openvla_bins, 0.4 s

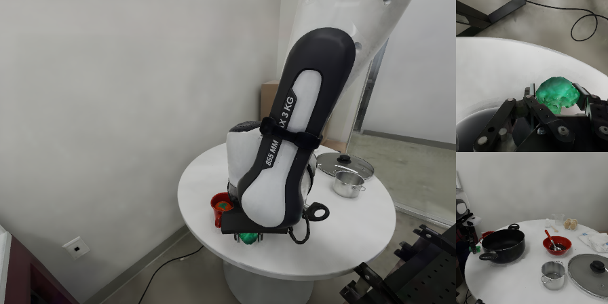R 59 249 496, 8 89 45, -100 4 8, 53. Camera 501, -7 -88 -47

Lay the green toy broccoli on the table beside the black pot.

129 136 132 128 129 128 40
